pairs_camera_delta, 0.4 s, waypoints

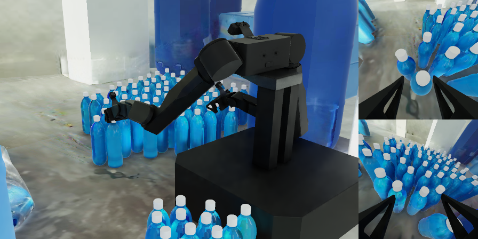R 183 -92 2128, -61 5 79, 67 -50 55, 99. L -336 -7 2015, -48 30 83, 82 -19 54, 63. Camera 954, 0 -94 -34

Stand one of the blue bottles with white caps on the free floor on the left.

L: position x=-4 y=+7 z=+15 rotation rx=-0.5 ry=+0.3 rz=-0.6 grip=-40
